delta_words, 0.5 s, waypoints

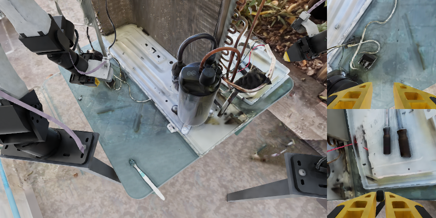R 387 537 453, -47 85 23, 83 33 45, 8. L -273 556 410, 21 96 21, -16 24 -96, 21. Camera 722, -6 89 45, 100 7 0

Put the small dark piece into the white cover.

R left 47 down 91 away 10 tipaway 5 ccw 14 tipright 15 close 3 L left 73 down 78 away 5 tipnear 12 ccw 7 tipleft 10 close 1
